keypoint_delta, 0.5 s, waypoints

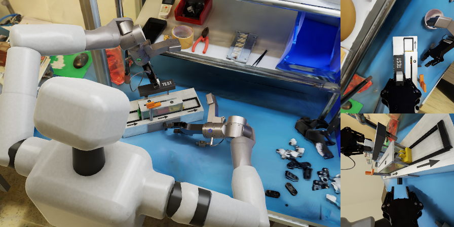R 16 1050 766, -84 43 33, 49 86 15, 41. L -55 938 906, 29 95 9, 28 0 -96, 22. Camera 1108, 0 78 63, 100 0 0

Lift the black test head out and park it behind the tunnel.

R500500500502504501498496499 L500517501496500514504500489
